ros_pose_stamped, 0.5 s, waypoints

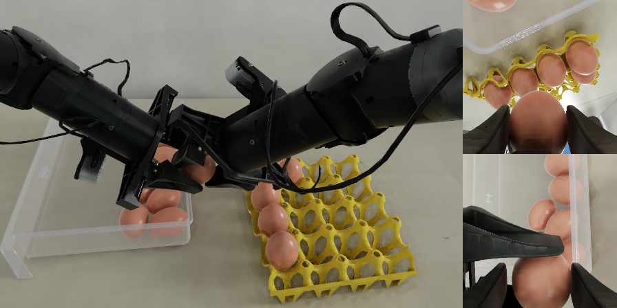R 354 40 139, 33 65 -68, 7 -74 -67, 48. L 359 44 132, 6 -73 -68, 94 -19 29, 42. Camera 14 3 457, 75 -1 -66, -1 -100 1
right_pose: {position: {x: 0.3544, y: 0.0400, z: 0.1392}, orientation: {x: -0.917, y: 0.028, z: -0.168, w: 0.361}}
right_gripper: {position: 0.0479}
left_pose: {position: {x: 0.3590, y: 0.0445, z: 0.1317}, orientation: {x: 0.743, y: 0.538, z: -0.205, w: 0.343}}
left_gripper: {position: 0.0420}

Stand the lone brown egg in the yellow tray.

right_pose: {position: {x: 0.3567, y: 0.0419, z: 0.1380}, orientation: {x: -0.917, y: 0.028, z: -0.168, w: 0.361}}
right_gripper: {position: 0.0368}
left_pose: {position: {x: 0.3578, y: 0.0426, z: 0.1324}, orientation: {x: 0.743, y: 0.535, z: -0.205, w: 0.346}}
left_gripper: {position: 0.0359}
